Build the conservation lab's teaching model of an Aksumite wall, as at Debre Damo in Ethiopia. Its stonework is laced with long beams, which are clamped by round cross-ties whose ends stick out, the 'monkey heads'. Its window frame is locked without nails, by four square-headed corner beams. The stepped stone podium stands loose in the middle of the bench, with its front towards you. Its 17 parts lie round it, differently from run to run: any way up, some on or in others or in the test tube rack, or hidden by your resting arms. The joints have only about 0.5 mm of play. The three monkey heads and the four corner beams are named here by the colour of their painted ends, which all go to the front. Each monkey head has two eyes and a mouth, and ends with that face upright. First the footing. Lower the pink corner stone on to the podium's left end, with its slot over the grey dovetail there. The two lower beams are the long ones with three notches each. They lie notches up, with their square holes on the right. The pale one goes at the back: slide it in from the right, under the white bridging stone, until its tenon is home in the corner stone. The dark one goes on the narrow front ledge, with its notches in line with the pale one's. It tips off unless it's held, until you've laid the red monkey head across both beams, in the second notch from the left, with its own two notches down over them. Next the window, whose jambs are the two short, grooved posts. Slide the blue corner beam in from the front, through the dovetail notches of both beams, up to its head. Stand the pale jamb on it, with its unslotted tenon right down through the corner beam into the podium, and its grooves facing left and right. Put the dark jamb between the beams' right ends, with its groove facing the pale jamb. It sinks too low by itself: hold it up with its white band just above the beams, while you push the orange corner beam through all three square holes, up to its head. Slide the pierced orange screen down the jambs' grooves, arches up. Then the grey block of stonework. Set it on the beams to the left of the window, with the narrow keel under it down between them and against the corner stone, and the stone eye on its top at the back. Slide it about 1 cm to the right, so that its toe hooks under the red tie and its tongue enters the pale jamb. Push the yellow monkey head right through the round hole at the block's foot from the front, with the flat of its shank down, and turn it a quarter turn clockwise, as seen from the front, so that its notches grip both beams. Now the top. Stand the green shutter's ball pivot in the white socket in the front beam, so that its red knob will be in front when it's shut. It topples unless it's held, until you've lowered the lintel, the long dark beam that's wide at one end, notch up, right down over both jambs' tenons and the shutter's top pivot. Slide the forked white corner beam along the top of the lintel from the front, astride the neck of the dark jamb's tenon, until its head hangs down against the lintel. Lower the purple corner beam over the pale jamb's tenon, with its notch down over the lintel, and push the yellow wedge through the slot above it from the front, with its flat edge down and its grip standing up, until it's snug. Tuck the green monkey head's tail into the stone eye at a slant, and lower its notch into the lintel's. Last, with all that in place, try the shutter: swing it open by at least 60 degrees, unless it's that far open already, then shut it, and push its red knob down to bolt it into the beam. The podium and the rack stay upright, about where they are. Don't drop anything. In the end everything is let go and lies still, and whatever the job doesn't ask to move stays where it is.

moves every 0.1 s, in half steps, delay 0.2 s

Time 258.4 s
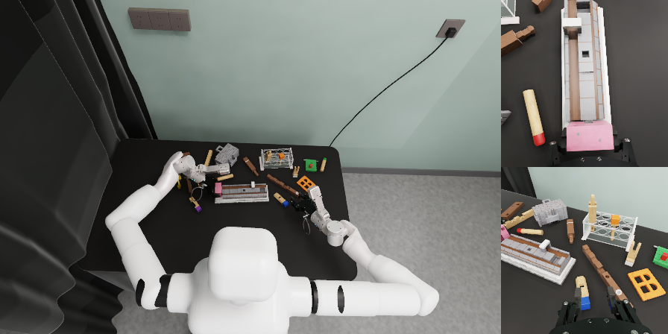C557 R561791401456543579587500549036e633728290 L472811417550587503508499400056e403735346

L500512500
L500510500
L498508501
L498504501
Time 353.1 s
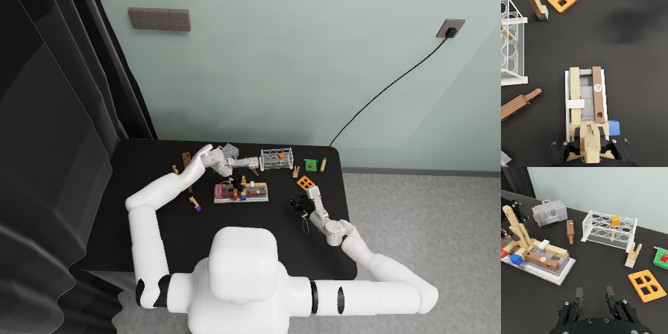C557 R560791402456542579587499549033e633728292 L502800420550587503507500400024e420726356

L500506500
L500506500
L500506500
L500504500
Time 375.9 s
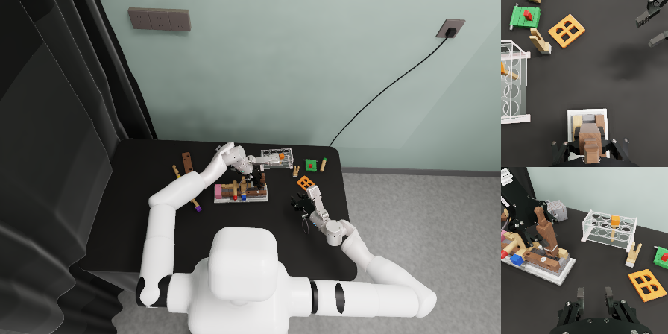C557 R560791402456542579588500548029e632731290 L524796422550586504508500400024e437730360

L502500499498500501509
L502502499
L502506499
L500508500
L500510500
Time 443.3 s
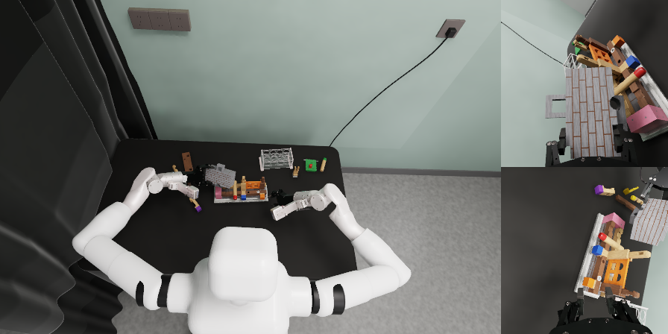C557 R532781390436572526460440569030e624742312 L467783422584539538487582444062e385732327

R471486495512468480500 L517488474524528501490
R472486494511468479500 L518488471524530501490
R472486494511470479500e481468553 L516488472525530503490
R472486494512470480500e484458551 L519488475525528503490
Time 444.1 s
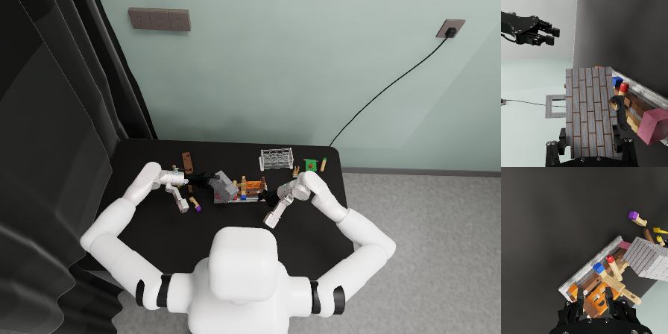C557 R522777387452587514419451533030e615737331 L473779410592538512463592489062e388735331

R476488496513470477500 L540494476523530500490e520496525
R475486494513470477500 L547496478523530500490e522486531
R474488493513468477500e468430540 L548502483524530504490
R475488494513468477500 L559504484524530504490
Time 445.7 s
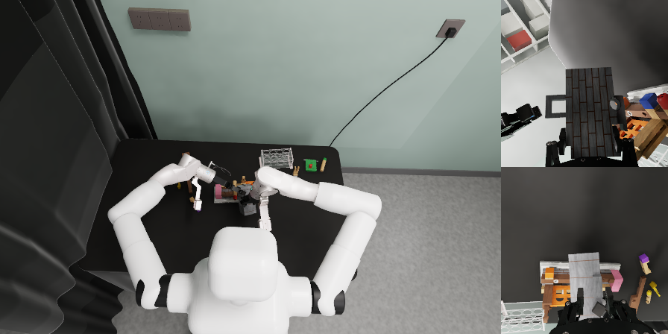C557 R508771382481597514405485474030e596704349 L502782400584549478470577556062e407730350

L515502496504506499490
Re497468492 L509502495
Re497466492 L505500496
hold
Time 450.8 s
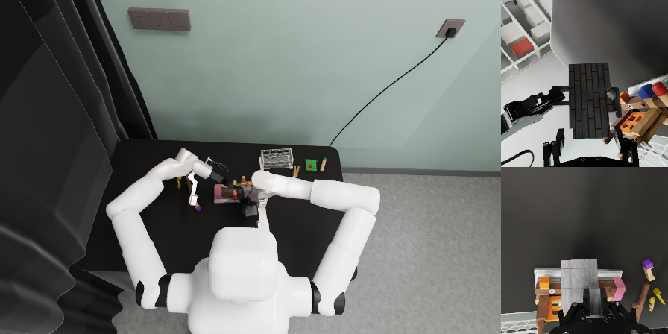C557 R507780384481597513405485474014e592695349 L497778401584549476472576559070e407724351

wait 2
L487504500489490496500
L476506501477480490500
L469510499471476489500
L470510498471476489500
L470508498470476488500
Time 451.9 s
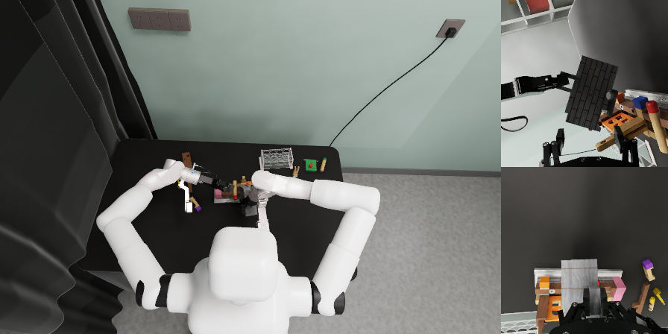C557 R507780384481597513405485474014e592695349 L489779402594532488472593525070e398730343

L468512498473476488500
L468514495470476488500
L469514496470476488500
R481478505500508503490 L475512494474482490500e482494481
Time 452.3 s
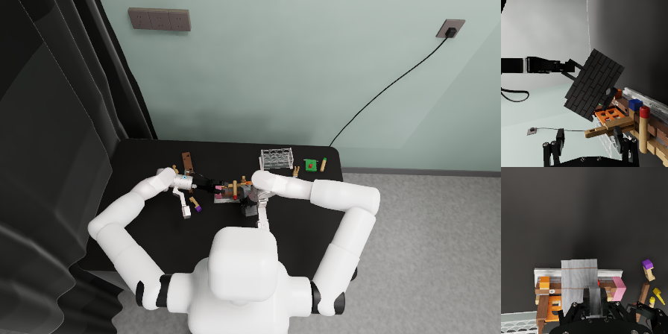C557 R507780384481597513405485474014e592695349 L483780403597522500478597502070e393730338

R462456510499516506490e473470501 L479512493479484493500e486490486
R451442516501518507490e466462502 L480508498482484494500
R473464514501510504490 L486504498489492496500
R473466514500512503490 L488506497489492496500
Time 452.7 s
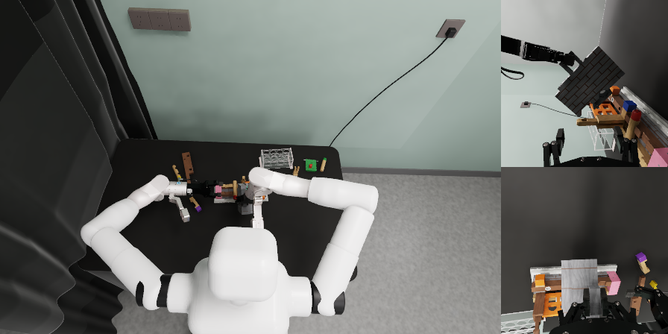C557 R501773385479597513403481483014e588692349 L477781403598515512487597481070e389730334

R463456511498518504490 L483506498482486494500
R450442514501518507490 L479510496479484493500
R470464511501510504490 L489510496489492496500
R470464514499512506490e472468494 L488508497489490496500
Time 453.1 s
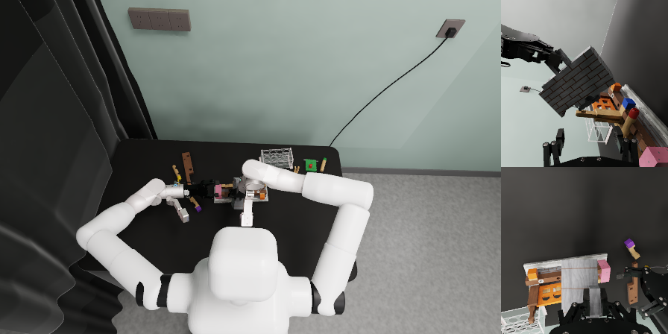C557 R495766386477596514403478492014e584688349 L475781404597513518492596472070e387730331

R461456515498520507490e463462491 L482506499482484494500
R459450522501522507490 L479510496481484492500
R465464527496526508490 L478510497478482492500
R466470532493532511490 L473512498473478488500
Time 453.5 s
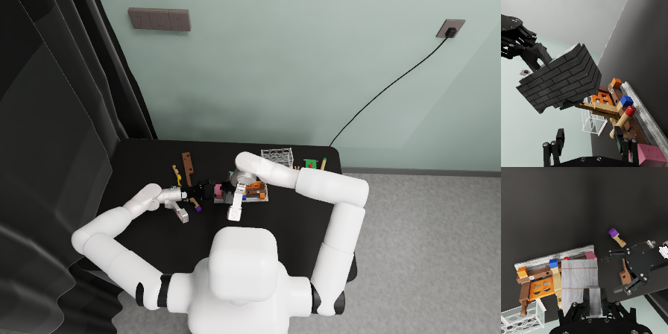C557 R487757389474595516404473506014e577683349 L471782404596511527501592461070e384729327

R474486535493534511490e473492501 L471510495471478489500
R481498538491534512490e478496502 L471512495471478489500
R484506541490534510490 L470508498473476488500
R478508540489534511490 L472508499473476488500
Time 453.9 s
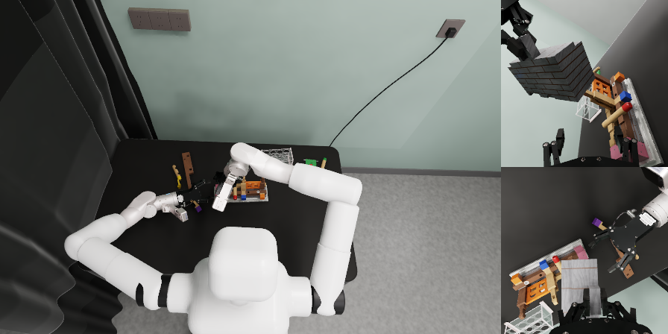C557 R481753394470594517409467526014e572682349 L466784404592510539514583446070e381728323

R466514534486534511490 L472508497473476488500
R458514533486534511490 L470508498473476488500
R451514531485532510490 L470508498473478488500
R449514530483530511490 L472506499473478488500
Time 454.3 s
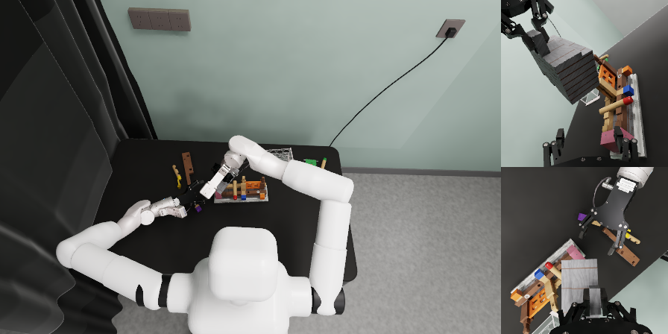C557 R476754402467593517422463551014e567685351 L460785404584511553531569435070e378726317

R453516527483530511490 L472506499473476488500
R457518523482532509490 L472506497473476488500
R465518520480532510490 L472506497473476488500
R471518518479530512490 L472506499473476488500
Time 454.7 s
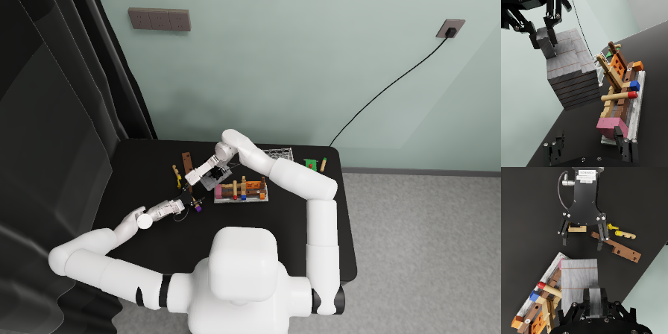C557 R467757408464592514439465571014e557690354 L454787405575516564548552430070e376724311

R485524520477530510490 L472506499473476488500
R492528519477528510490 L473506498473478488500
R510538523477528510490 L473504498473478488500
R523548525477528510490 L472504499473476488500
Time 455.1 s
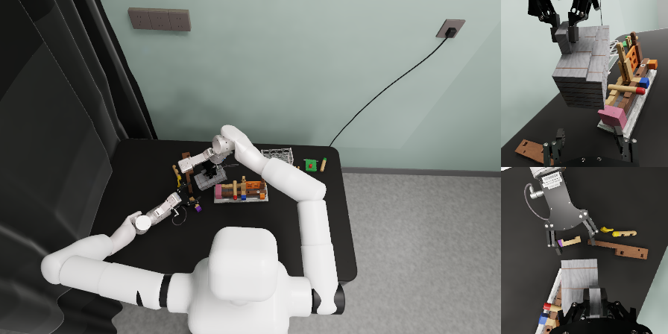C557 R462760411459591508458473587014e551697356 L448789405565524572565533431070e374722305

R538554529478526507490 L476500501477478490500
R545552528481522508490 L480500500481482492500
R543546525482518506490 L483498501485486491500
R528528516490512503490 L490498500491492495500
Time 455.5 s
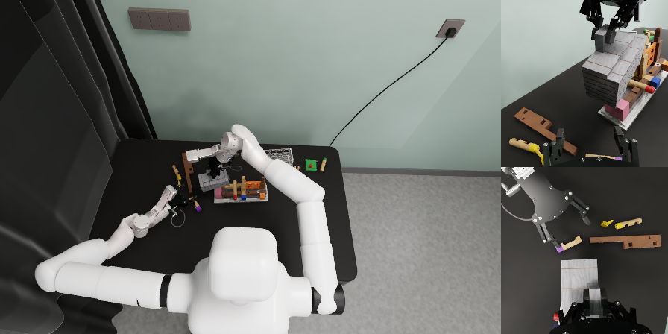C557 R468770417454589502478487597014e553705358 L441791405554535577578513439070e373720299

R521524511492508503490 L491498502493494498500
R520524510492508503490 L491498502492492496500
R523526510491508502490 L491498502493492495500
R517520509491508502490 L494498502495494497500
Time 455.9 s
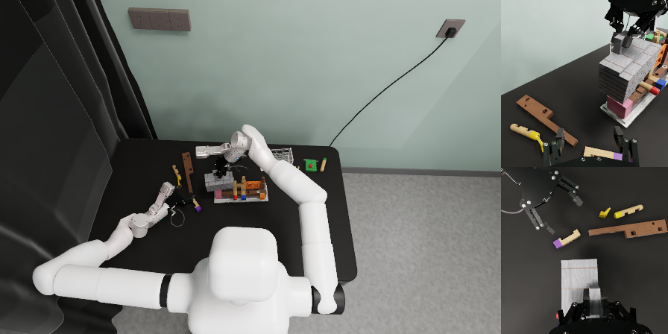C557 R472775419452588500485492598014e555709359 L439791405551538577582507443070e372720298

R515518509494506502490 L494500502496494498500
R512516506496504501490 L494498502496496498500
R511514504496504501490 L496500501496496498500
R511514504496504501490 L496498501496496498500
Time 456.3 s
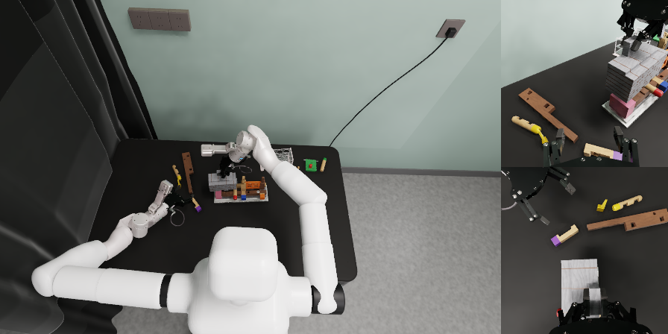C557 R476778421451587498490496599014e556712359 L438791405548541577584502446070e372719297

R512514503494504502490 L496498501
R511512504 L497498502499498498500
R508508504
R503504500
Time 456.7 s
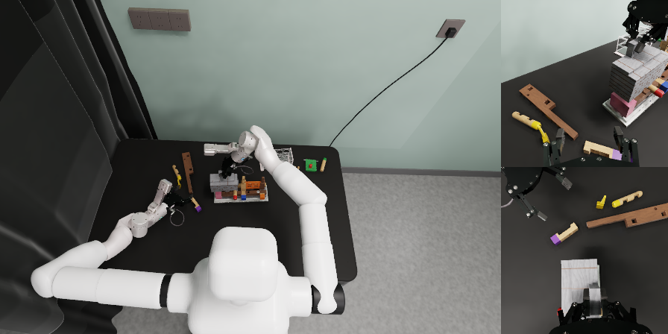C557 R478780422450586497492499600014e556713359 L437791405547542577585500448070e372719296

R500504497
R500504497
R500504497
hold
hold
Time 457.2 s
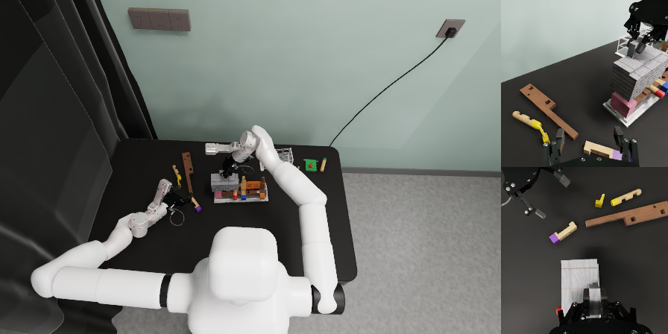C557 R478781423450586497493499600014e556714359 L437791405547542577585500448070e372719296

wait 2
R500502500500500500504
R500504500
R500508500
R501510502
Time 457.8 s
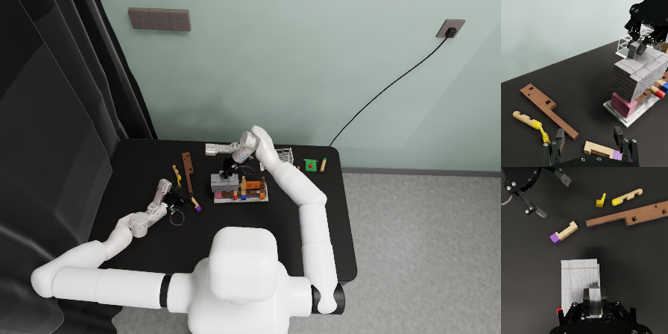C557 R478781422450586497492499600014e556714359 L437791405547542578585500448070e372719296

R501510502
R501508502
R501508502
R500508500
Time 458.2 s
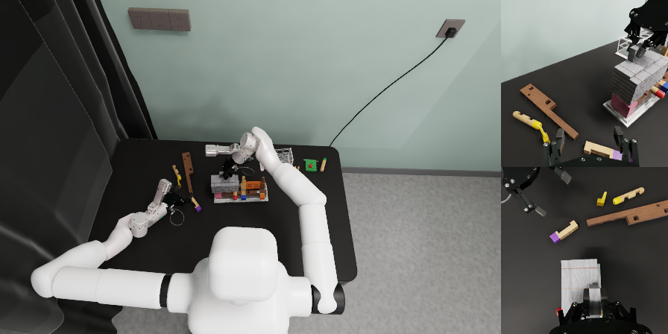C557 R478783422450586496492500600014e556715359 L437791405547542578585500448070e372719296

R500508500
R501508502
R501508502
R501508502
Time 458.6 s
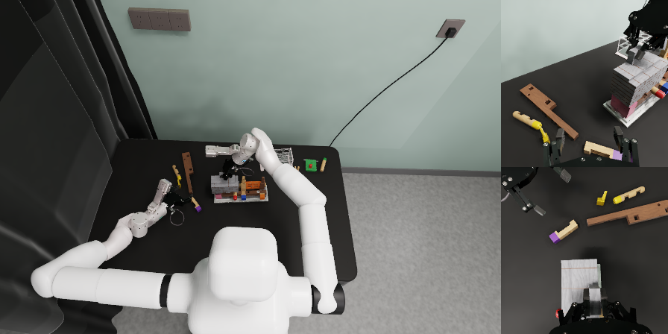C557 R478784422449586496492500600014e556716359 L437791405547542578585500448070e372719296

R501506502
hold
hold
hold
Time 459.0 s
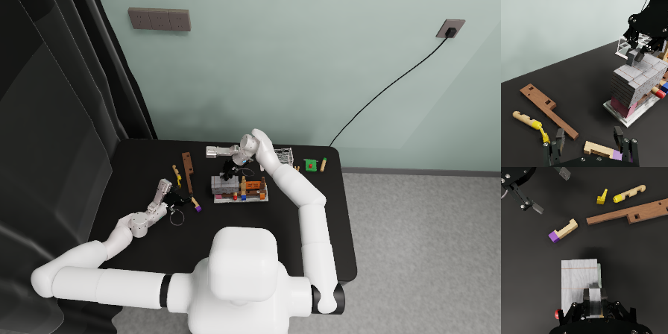C557 R478785422450586496492500600014e556716359 L437791405547542578585500448070e372719296

hold
R498504501
R500508500
R500510500
R500510500
R501510502
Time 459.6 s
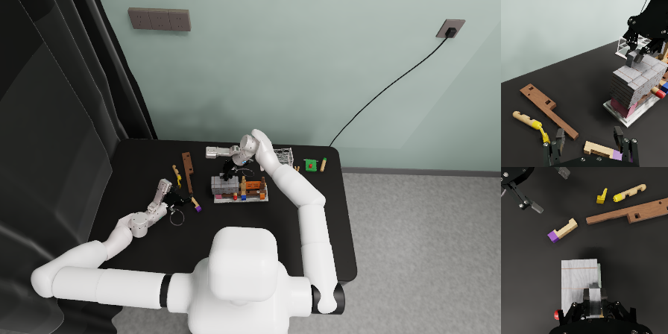C557 R478786422450586497492499600014e555717359 L437791405547542578585500448070e372719296

R501510502
R501506502
hold
hold
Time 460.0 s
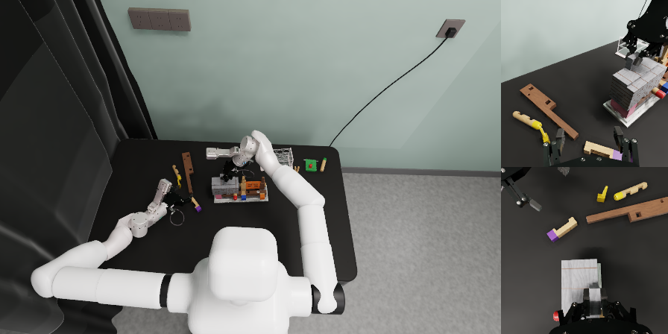C557 R478788422450586497492499600014e555718359 L437791405547542578585500448070e372719296

hold
R503502500
R506502501
R508502501
R511502501
R512502503
R512502503
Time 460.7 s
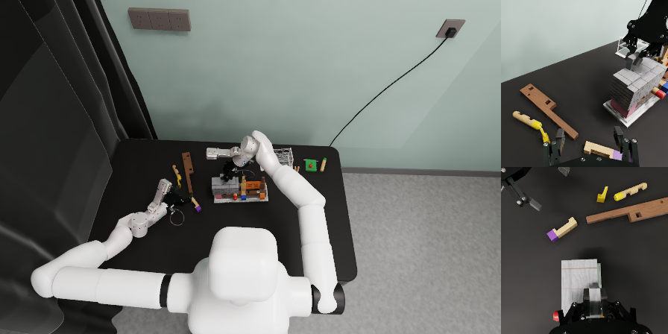C557 R479788422449586497492499600014e556718359 L437791405547542578585500448070e372719296

R511502501
R513502500
R510502500
R506502501
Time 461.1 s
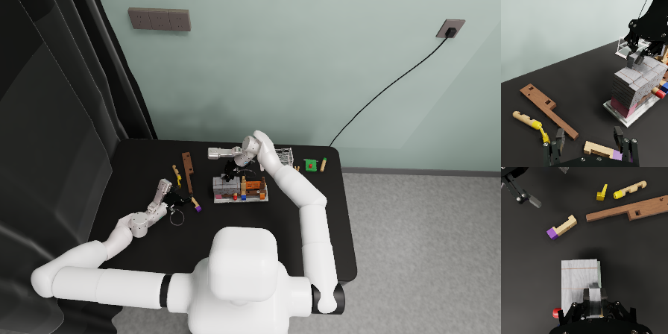C557 R480788423449586497492499600014e557718359 L437791405547542578585500448070e372719296

hold
hold
R503502500
R503500500
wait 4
R503500500500502500490
R503500500
R503500500
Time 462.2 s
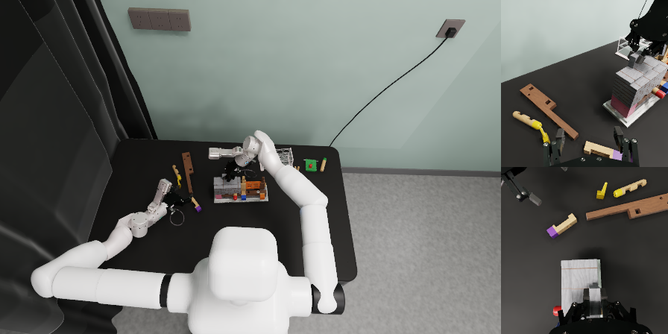C557 R481788423450586497493499600014e558718359 L437791405547542578585500448070e372719296

hold
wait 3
R500500500498500501514
R500500500498500501510
R497500500501500502508
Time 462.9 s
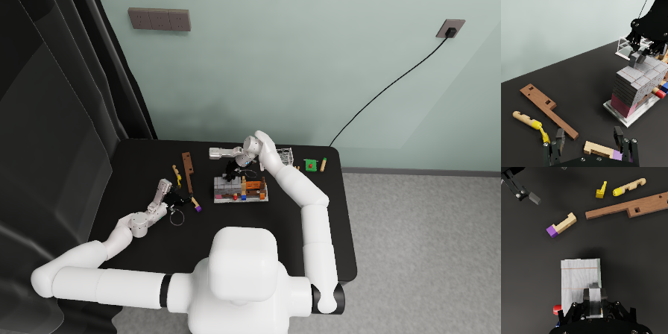C557 R481788423449586497493500600016e559717359 L437791405547542578585500448070e372719296

R496498498
R498498497
R497496500
R504484502
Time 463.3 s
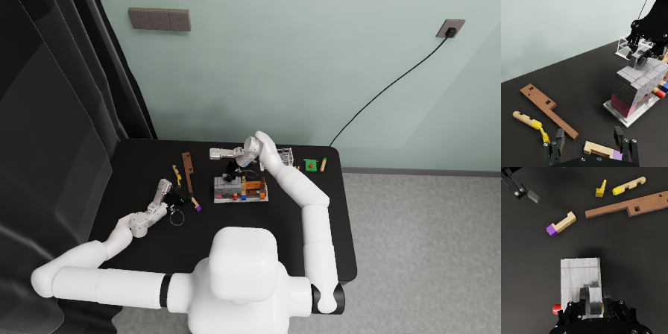C557 R482789423449586497493499600024e559717359 L437791405547542578585500448070e372719296

R512472503
R520466502
R520466502
R511478501
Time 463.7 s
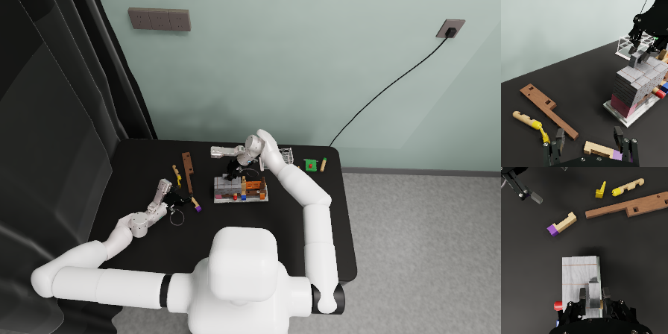C557 R483785423449586497493499600024e560716359 L437791405547542578585500448070e372719296

R503492500
hold
hold
hold
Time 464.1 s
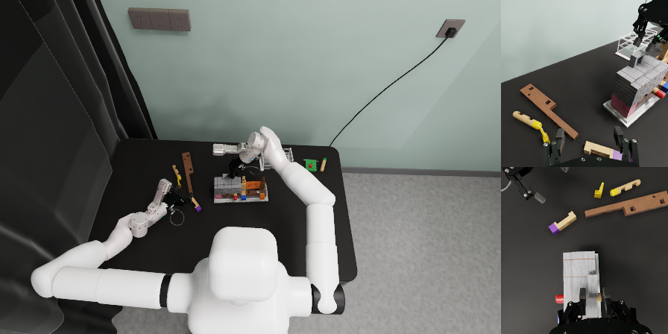C557 R485782423449586497493499600024e564714359 L437791405547542578585500448070e372719296

hold
R523488490501508504506 L481502525497490502461
R545476480505518509506 L463504550495480504461
R561470477506522511500 L458502563498478504473
R536480482503512508500 L477500539500488503492
